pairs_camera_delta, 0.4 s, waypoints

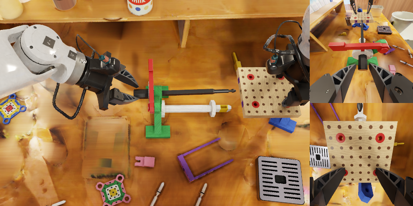R 334 -36 723, 1 43 90, -1 -90 43, 72. L -53 -29 723, 72 27 64, 2 91 -41, 44. Camera 784, 0 -42 -91

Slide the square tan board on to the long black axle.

R: position x=+0 y=+0 z=+0 grip=-40 | L: position x=+15 y=+5 z=+10 rotation rx=+0.1 ry=+0.1 rz=+0.1 grip=-1
